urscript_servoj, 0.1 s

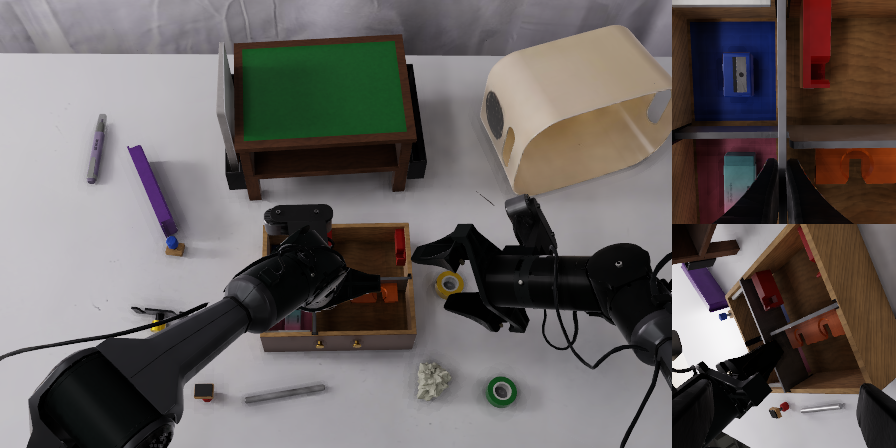R joints -2 94 -52 67 51 -8, 331 -112 157, 27 73 -62, -39 -51 -77, 79. L joints -44 114 -81 11 51 -50, 346 43 69, 25 1 -97, 4 -100 0, 4. Camera -9 8 972, 45 1 -89, 2 -100 0
servoj([-0.0417, 1.6454, -0.9154, 1.1635, 0.8876, -0.1320]) # right
rq_move(52) # right
servoj([-0.7602, 1.9904, -1.4171, 0.1993, 0.8832, -0.8740]) # left
rq_move(245) # left

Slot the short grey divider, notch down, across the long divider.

rq_move(51) # right
servoj([-0.7613, 2.0045, -1.4039, 0.2028, 0.8559, -0.8829]) # left
rq_move(255) # left
